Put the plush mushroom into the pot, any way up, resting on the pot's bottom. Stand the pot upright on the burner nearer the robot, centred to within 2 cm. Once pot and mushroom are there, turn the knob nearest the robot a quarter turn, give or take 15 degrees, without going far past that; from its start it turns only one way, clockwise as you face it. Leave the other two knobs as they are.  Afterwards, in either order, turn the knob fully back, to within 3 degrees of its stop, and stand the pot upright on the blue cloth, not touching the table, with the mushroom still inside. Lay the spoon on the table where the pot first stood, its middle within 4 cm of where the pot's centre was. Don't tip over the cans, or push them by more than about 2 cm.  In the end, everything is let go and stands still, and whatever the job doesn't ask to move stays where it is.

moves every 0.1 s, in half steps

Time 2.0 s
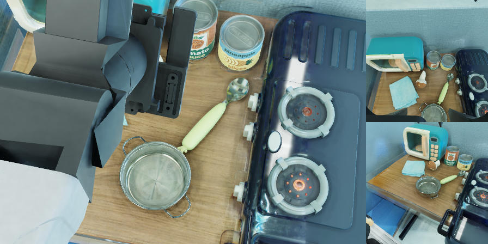C567 R487629319515569571598500479073

R501518522503506503500
R502534543506510506500
R500560557503514509500
R499594561496514511500
R498620556487516513500
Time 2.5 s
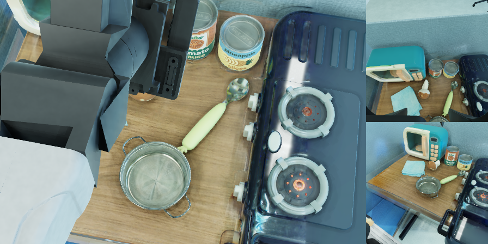C567 R486632328516565574597505475073

R500626549485516512500
R501616547488516511500
R499612546490516511500
R500590532491514508500
R497592527489512507500
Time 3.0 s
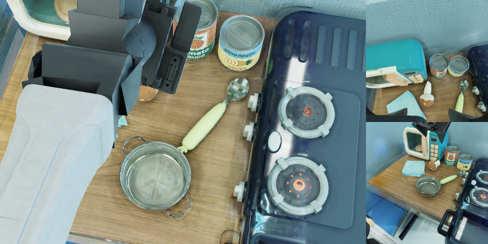C567 R486647337516569571594510469073

R499592523489512507500
R499596523487512508500
R497600514485512508500
R496588505485510506500
R496578499486508504500
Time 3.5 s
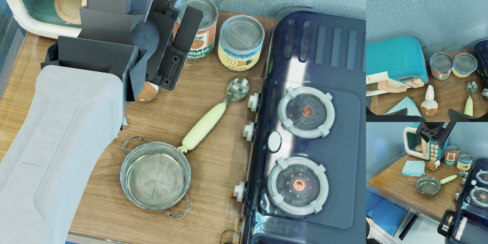C567 R486656343516570569593513464073

R497572495484506503500
R499572491482506502500
R498572489482506502500
R498568489482506502500
R497564491485504501500
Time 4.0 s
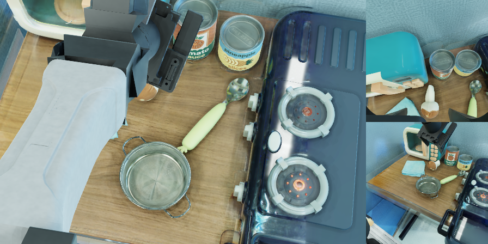C567 R486661344516572567592514463073

R497564491485504501500
R497560491485504501500
R498554489487504502500
R498548487487504500500
R498544487487504500500
